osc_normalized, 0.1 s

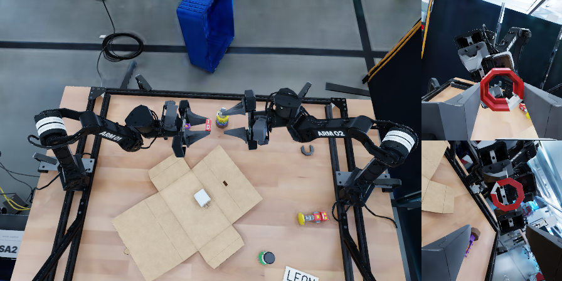R 169 -29 192, -11 99 -10, 53 15 83, 61. L 143 32 213, 3 -99 16, -96 1 27, 43. Camera -224 7 992, 38 1 -92, 5 -100 1

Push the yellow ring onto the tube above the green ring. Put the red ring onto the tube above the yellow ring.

[-0.028, -0.003, 0.028, 0.064, -0.061, 0.062, -0.55, 0.000, 0.000, 0.000, 0.000, 0.000, 0.000, 1.00]
